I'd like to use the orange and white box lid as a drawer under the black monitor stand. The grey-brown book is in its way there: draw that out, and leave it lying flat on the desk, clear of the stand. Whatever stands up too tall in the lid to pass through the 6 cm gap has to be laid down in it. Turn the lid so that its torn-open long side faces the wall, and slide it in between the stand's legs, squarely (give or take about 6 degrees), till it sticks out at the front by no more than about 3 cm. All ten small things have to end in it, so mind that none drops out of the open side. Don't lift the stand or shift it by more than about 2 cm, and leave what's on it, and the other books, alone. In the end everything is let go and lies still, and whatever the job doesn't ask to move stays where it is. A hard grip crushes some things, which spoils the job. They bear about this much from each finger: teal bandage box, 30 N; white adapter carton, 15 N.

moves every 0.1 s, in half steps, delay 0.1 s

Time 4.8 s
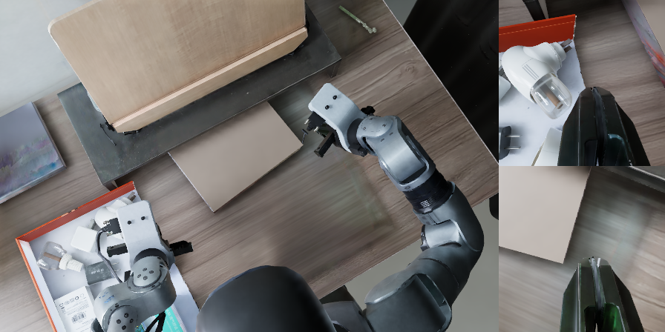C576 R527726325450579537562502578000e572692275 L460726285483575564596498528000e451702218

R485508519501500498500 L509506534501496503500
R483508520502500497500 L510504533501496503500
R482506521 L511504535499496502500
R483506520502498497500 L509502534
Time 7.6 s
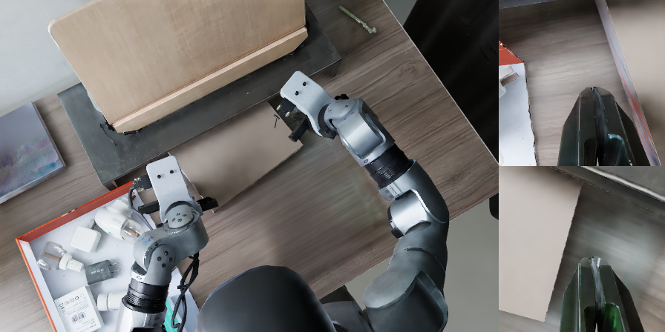C576 R520737333457584533563501578000e561692282 L467736300478580556593501535000e461705235

R489486510 L503482514
R489484510 L503482514
R489484510 L503482514
R493488507 L505482515
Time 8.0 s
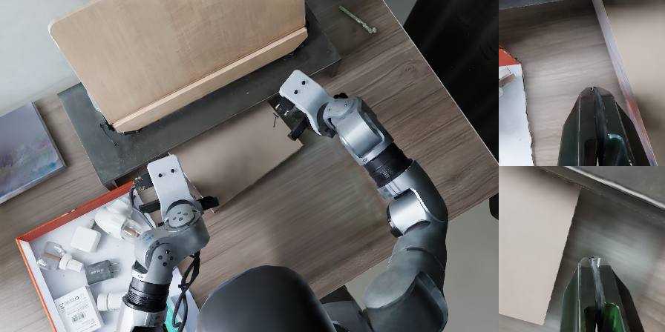C576 R519736334456583534562501578000e560692283 L467736301478580556594501535000e461705235

R495492504 L502486511
R496494502 L503490507
R499494502 L502494504
R499496502 L501496503
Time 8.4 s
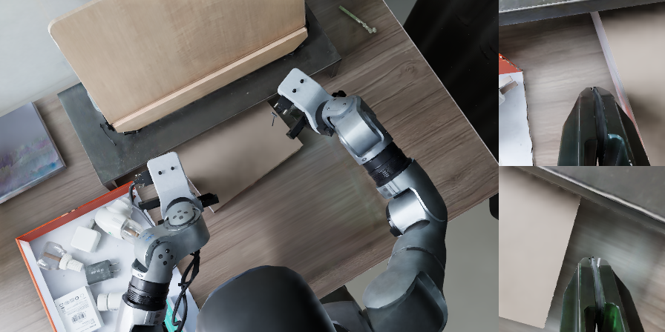C576 R518735334456583534562500579000e560692283 L468734302478578558594501535000e461704236

hold
hold
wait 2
R496512502 L498510506
R491520504 L495522511
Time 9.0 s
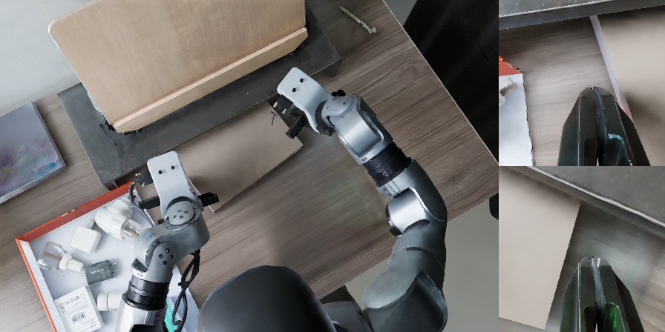C576 R518735334455583534562501579000e560692283 L468734303478578559594501535000e461704236

R487528506 L493530515
R485532505 L493532515
R485530505 L494528513
R482520495 L505520515
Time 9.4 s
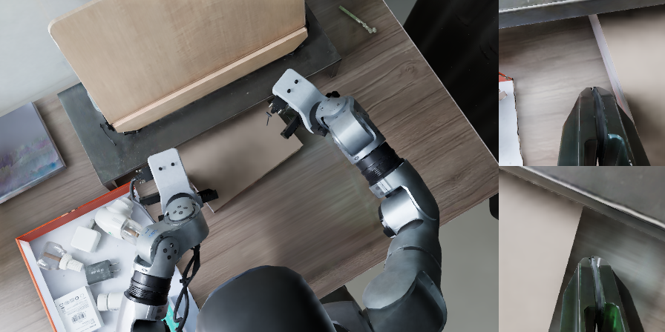C576 R516740335455582534562501578000e557693283 L467739305478578559594500535000e462704238

R478512486 L515510517
R473506478 L523506520
R471506474 L521506518
R478506479 L522506514
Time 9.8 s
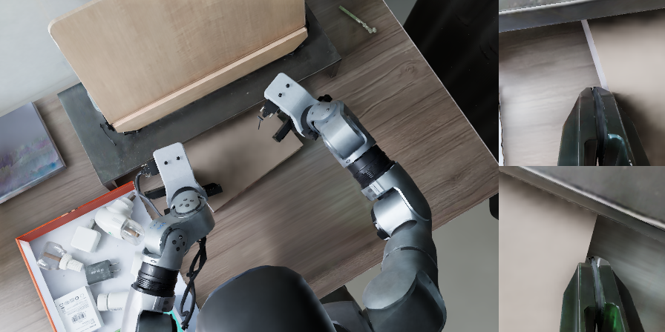C576 R513740335458583537563497577000e555694283 L468740308474578557593504537000e464703240

R480506480493496503500 L522504510499504494500
R480506480492494505500 L525502506500506493500
R480508480492494505500 L526502504500506493500
R480508480494494506500 L526500504501506491500
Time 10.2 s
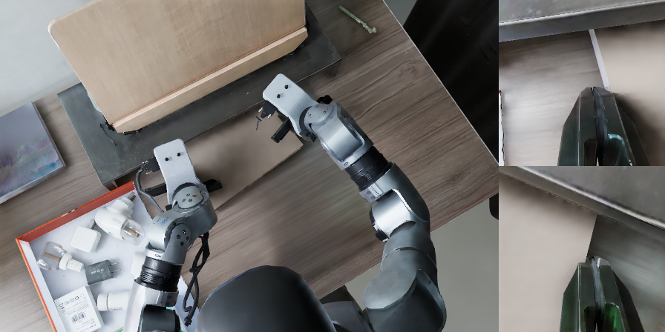C576 R514740335459583539564496577000e555695282 L467740309472578556592505538000e465703241

R480508480494494506500 L526500504501506491500
R482506484495494504500 L526500504501506491500
R495504478495496504500 L536500499503512492500
R506502473493498503500 L544498495503518492500
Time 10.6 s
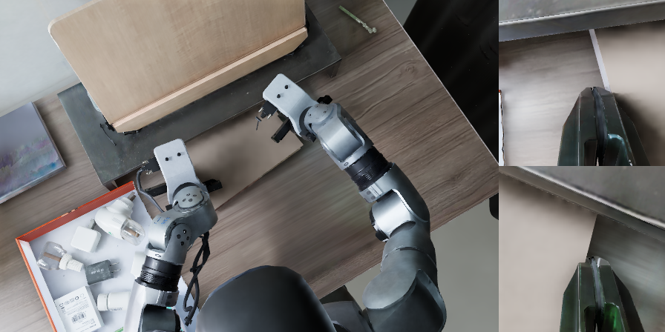C576 R514740335459583539564495577000e556695282 L467740308472578556592505538000e465703241

R510502466492498505500 L554496489503524492500
R514500466492500505500 L557496489502526494500
R507500474494500506500 L552496493501520491500
R509500475495500504500 L553498491501520491500
